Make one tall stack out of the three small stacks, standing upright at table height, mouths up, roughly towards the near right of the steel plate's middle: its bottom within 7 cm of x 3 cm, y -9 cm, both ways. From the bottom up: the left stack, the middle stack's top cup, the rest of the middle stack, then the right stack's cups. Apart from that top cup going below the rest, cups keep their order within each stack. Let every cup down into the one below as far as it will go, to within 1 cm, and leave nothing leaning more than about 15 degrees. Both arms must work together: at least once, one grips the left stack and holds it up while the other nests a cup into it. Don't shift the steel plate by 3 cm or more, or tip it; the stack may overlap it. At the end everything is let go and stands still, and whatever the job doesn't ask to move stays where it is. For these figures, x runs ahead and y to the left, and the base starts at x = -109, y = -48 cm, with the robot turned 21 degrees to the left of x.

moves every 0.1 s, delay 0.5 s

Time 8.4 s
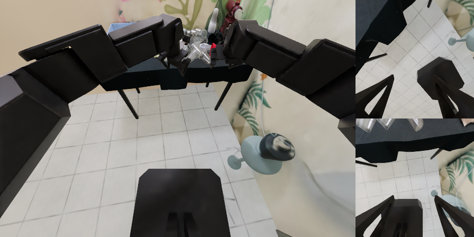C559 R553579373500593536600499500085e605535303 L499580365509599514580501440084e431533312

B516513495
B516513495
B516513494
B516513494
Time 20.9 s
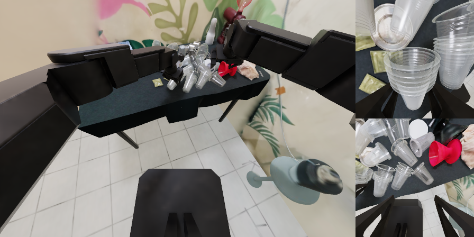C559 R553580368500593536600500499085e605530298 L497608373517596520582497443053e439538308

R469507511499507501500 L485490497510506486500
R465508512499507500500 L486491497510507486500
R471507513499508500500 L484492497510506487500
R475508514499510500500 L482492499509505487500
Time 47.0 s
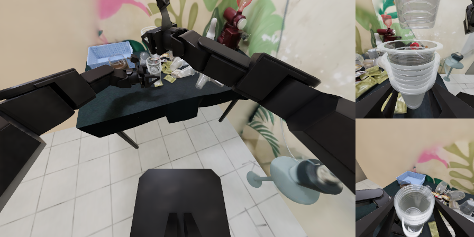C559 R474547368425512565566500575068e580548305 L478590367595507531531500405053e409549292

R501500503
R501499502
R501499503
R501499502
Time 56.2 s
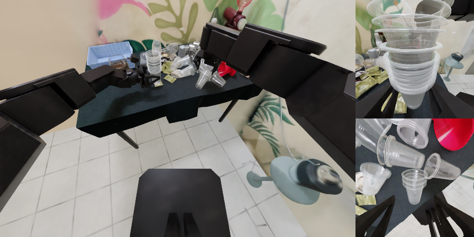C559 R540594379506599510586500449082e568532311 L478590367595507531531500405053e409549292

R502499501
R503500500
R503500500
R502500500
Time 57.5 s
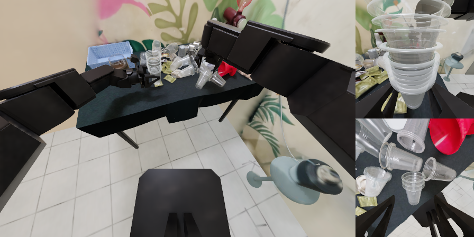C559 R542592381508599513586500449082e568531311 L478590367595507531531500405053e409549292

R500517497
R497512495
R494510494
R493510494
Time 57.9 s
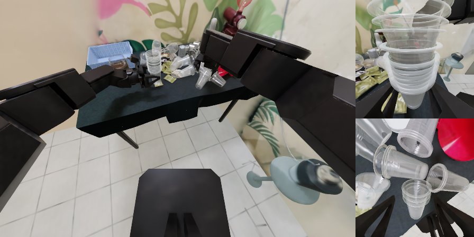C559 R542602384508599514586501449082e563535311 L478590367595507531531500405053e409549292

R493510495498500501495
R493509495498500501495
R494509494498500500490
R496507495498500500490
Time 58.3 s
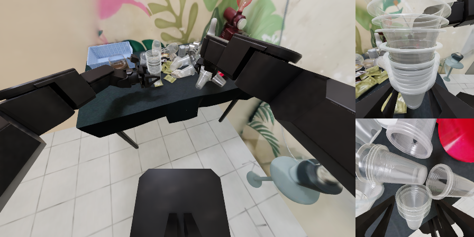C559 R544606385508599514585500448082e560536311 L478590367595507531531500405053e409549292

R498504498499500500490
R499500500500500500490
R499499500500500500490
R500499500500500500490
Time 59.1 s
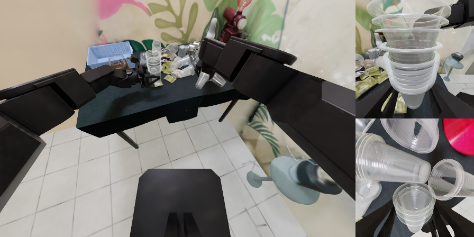C559 R542609383508599512585499448066e559537311 L478590367595507531531500405053e409549292

R489466495514482496500
R488465495515482496500
R481466494514482497500
R479466495514483498500
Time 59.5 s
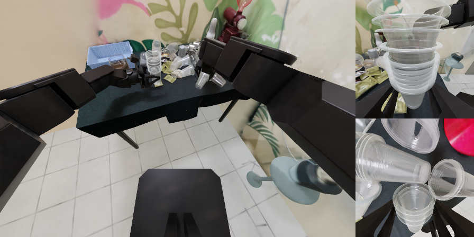C559 R542608383509599512585499447066e560537310 L478590367595507531531500405053e409549292

R482464497515484498500
R486463497515484498500
R487461498515484497500
R486458499516485497500e518494496
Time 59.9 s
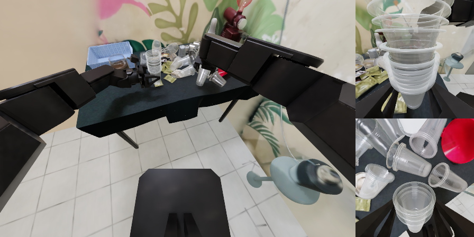C559 R538597382510595530593502464066e574538309 L478590367595507531531500405053e409549292

R485458499516485498500e516495496
R484463495514485500500
R486464496514486499500
R485462496515486500500
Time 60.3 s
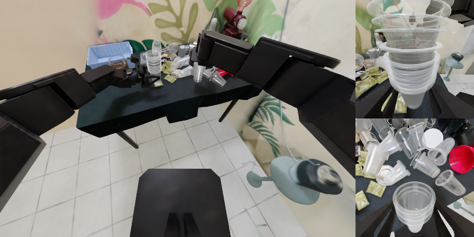C559 R530587380504588548599504485066e580537308 L478590367595507531531500405053e409549292

R479459496516486502500
R477460495515486503500
R475462494514486504500
R474462494514486505500
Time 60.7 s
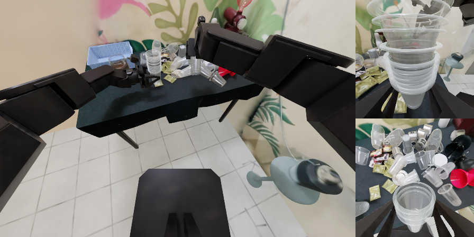C559 R523574380494576565600502507066e585536306 L478590367595507531531500405053e409549292

R474462494514486506500
R474465493514487506500e502506498
R473468492513487506500e499508499
R470472491512486506500
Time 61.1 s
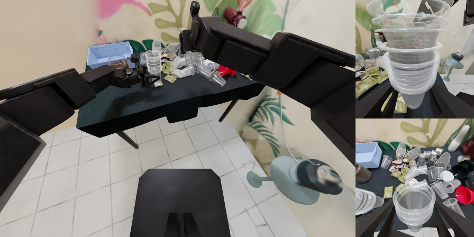C559 R512562378478562575596502527066e587535306 L478590367595507531531500405053e409549292

R465480489511486506500
R464482489511487507500
R479492494506492504500
R481501496504493504500
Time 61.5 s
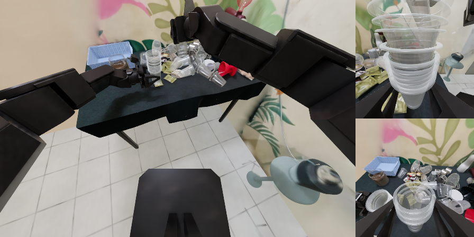C559 R501548377458544580589501546066e588536306 L478590367595507531531500405053e409549292

R481501499506493505500
R478505497505494504500
R481505497504495503500
R486504498503495503500
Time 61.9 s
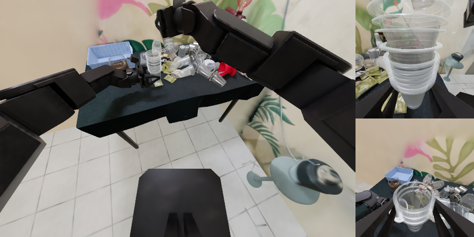C559 R487539372439527575578500563066e585538306 L478590367595507531531500405053e409549292

R490505500502497502500e493510499
R492507500501498501500e493510499
R492505499501498502500
R494502500501498502500
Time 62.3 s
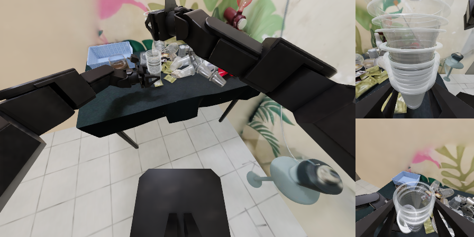C559 R479538370430517570571500571066e582541306 L478590367595507531531500405053e409549292

R495501501501499501500
R494502501501499501500
R494503500501498501500
R497504501
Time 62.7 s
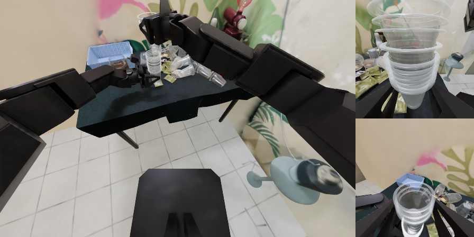C559 R474540369426512566567500575066e579544306 L478590367595507531531500405053e409549292

R500504502
R501502502
R500502501
R500502501
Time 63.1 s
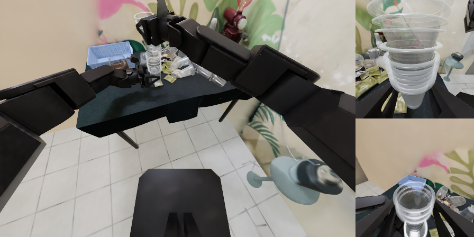C559 R471539368424509564564500576066e578545306 L478590367595507531531500405053e409549292

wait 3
R503504500500500501500
R506506499500500503500
R506515500
R505520501
R506525502
R507526504
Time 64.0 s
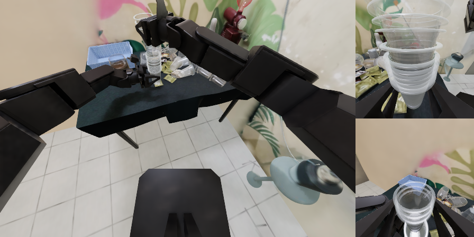C559 R471540368424509564564500577066e577545306 L478590367595507531531500405053e409549292

R506526503
R507521504
R506516504
R506513503
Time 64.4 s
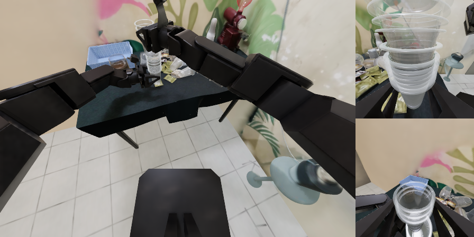C559 R470544367423506563563502578066e577549305 L478590367595507531531500405053e409549292

R506512503
R505511502e502507496
R505511503e502507496
R505511503
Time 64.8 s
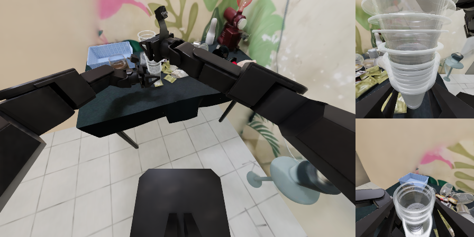C559 R470553367423506563563502577066e577553303 L478590367595507531531500405053e409549292

R505506503
R504501502
R503501502
R504501502
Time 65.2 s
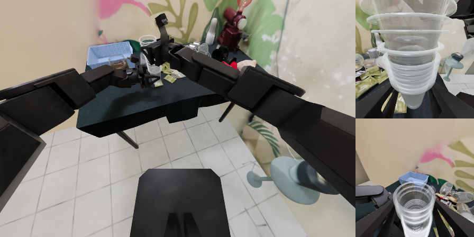C559 R471557367423506563563501577066e577555303 L478590367595507531531500405053e409549292

R504500502
R503500501
R503500501
R503500501
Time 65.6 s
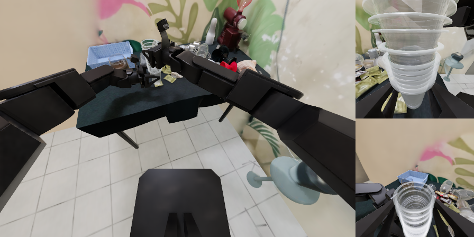C559 R471559368423507563564502577066e577557302 L478590367595507531531500405053e409549292

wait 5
R501500500501500500529
R501499500501500500529
R500500500500500500519
hold
hold
hold
hold
R510498491
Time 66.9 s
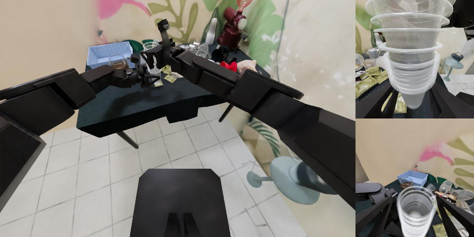C559 R472559368423506564564501577093e577557302 L478590367595507531531500405053e409549292

R519495483
R527493476500500500506
R527490473501499501506
R519488475501498502500
R521490477 L512501503500496500500
R524490478 L525503506500493500500
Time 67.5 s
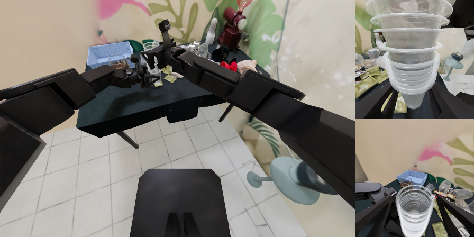C559 R474560367424507564565501576094e580557301 L478590367595507531531500405053e409549292

R529490478e530506480 L535503499500494498500
R532492480e531506478 L540506497500495498500
R531491479 L541503497500495498500
R531491479 L540500500500494498500
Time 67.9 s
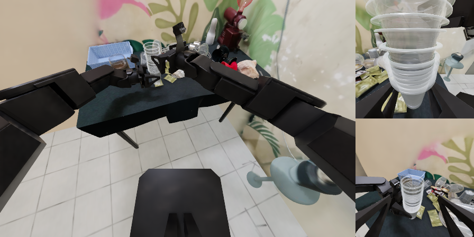C559 R485559359424508565565501576099e592559295 L478590368594507533533500406053e409549292

R533490484500502499500 L539500499500495498500
R534493487499504498500 L539502499500495498500
R533493488499504499500 L539503499500494498500e520522499
R534494491498505498500 L538503499499494498500e521522498
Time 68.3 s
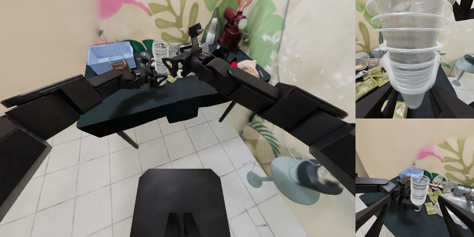C559 R497557352424508565565502576099e603560288 L487592372589508545545502411053e411554291

R535496494497506497500e521497479 L537503499499494497500
R535495496498507497500e520497479 L536503501500494498500
R520496497499504499500 L524501499501497499500
R520495496499504498500 L522503500500498499500
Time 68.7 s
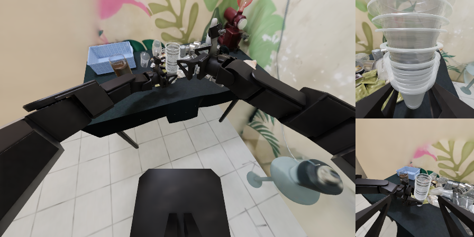C559 R511556348427510568568501573099e614558280 L499593374583508555554504416053e416559292

R528494497498506498500 L520506505500496500500
R536495497498508497500 L525508507499495500500
R522497497499505498500 L518508504499497500500
R504497496 L514510507499497500500
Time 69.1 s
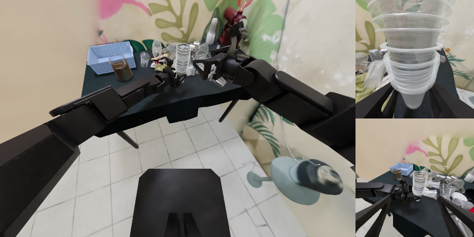C559 R526556347435517574575501566099e623556273 L511594376578507563563503422053e424565292

R496497496 L510514513499495500500
R497497498 L513513514499495500500
R497497498 L512510510499497500500
R497497498 L507508510
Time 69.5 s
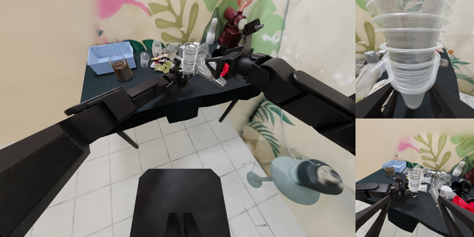C559 R538556347443522579581499558099e628553268 L519594379575506566566503425053e432567294

R497497498 L504506510500498501500
R498498499 L504504509
R498499499 L505500505
L504501504
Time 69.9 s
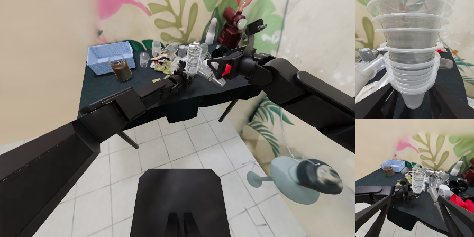C559 R538555347444522580581499558099e629552267 L524599382571507570570502428053e439568296

L504503504
L505506504
L504508503
L502507501
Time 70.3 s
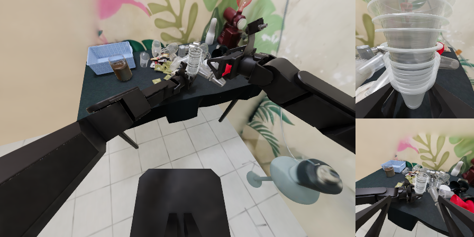C559 R538555346443521579581499558099e629552267 L525601385569508572572501430053e444568297

L501507500
L500506499
L500506499
L500506499
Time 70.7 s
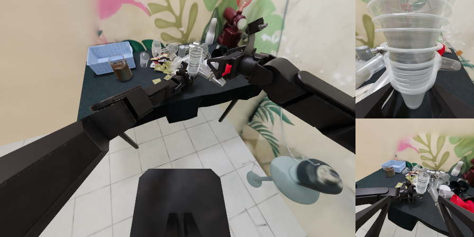C559 R538555346443521579581499559099e629552267 L526602386570506572572501430053e447568298

L500506499
L500506499
L500505499
L499505499
L500504499
L500504499
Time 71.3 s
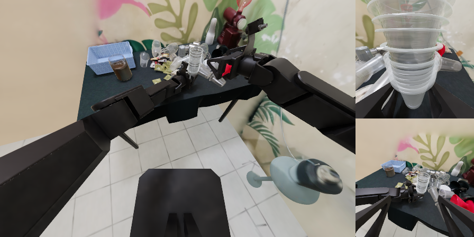C559 R538555346443521579581500559099e629552267 L527602387570505572572502430053e447567298

L499504499
L499504499
L499504499
L499504499
L499504499
L499504499
L499504499500499501536
L499504499500499501536
L501498499500500498526
L503493500501500498507
L502492501
L503492501
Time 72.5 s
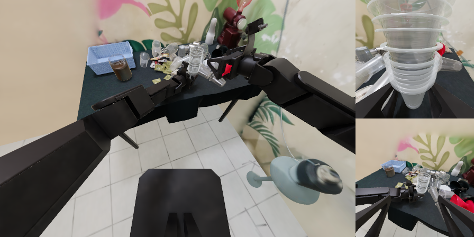C559 R538555346443521579581500559099e629552267 L527602387569507572572503430058e448567298

L503493500
L494495492
L486495484
L475498475
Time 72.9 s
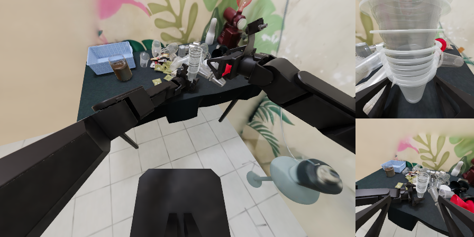C559 R538555346443521579581500559099e629552267 L526605386569509572572503431088e448568298

L466502473
L477499482
L484489481
L484485481
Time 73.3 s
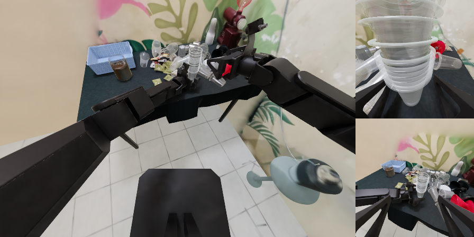C559 R538555346443521579581500559099e629552267 L527602384569507572572503430088e446568297

L480485478
L471484476
L469476471
L480479479e472503480
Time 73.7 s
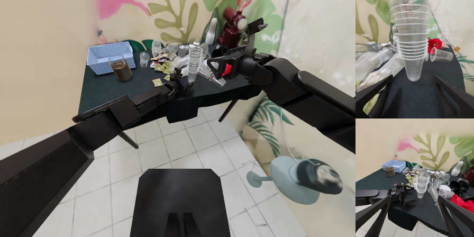C559 R538555346443521579581500559099e629552267 L517603376569508572572503431088e432573290

L493490490e489504489
L500499498
L502501497
L502501498
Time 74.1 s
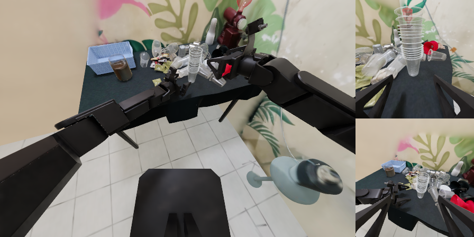C559 R538555346443521579581500559099e629552267 L512598370569508572572503431088e423573286

L502501498
L502501498
L501501498
hold
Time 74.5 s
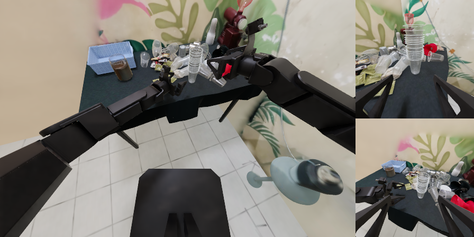C559 R538555346443521579581500559099e629552267 L506593365569507572572503431088e415574281

hold
hold
hold
hold
hold
